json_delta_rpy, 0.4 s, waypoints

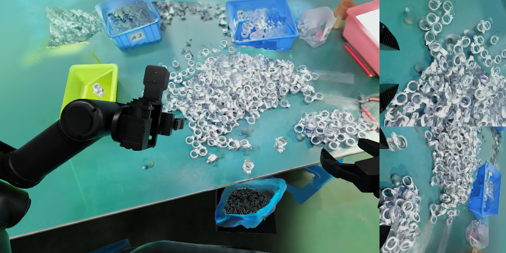R 373 -338 121, 80 21 -56, 27 -96 2, 94. L 445 115 119, 47 -10 -88, -21 -98 -1, 48. Camera 150 0 698, 43 9 -90, 4 -100 -8

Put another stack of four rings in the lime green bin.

{"left": {"position": {"x": -84.8, "y": -141.5, "z": -1.7}, "rotation": {"roll": -0.4, "pitch": 0.5, "yaw": 0.8}, "grip": 0.52}}
